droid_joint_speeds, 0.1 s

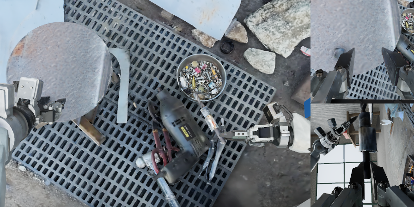R joints -88 42 0 107 103 -19 -34, 283 -24 324, 50 87 3, 1 3 -100, 10. L joints 111 39 -43 -92 -102 15 27, 538 278 378, 33 -46 -82, -63 -76 16, 38. Camera 167 228 1373, 24 -14 -96, -50 -87 0

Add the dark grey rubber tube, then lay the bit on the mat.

[0.00, 0.00, 0.00, 0.00, 0.00, 0.00, 0.00, 1.00, 0.12, 0.11, 0.00, 0.13, 0.17, -0.10, -0.01, 0.62]
